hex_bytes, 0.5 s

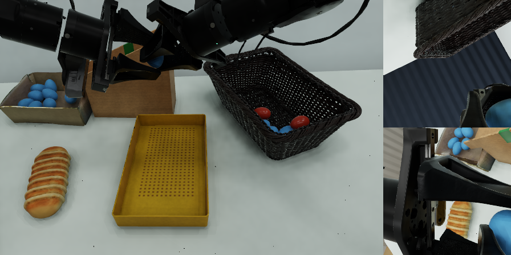R -60 201 387, -79 55 28, 62 70 37, 26. L -66 205 394, 86 46 23, 0 -45 89, 51. Camera 416, -2 66 75, 100 2 0

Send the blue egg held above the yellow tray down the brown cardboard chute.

80B8017FB8048097FBD918058138057FC808812FFF
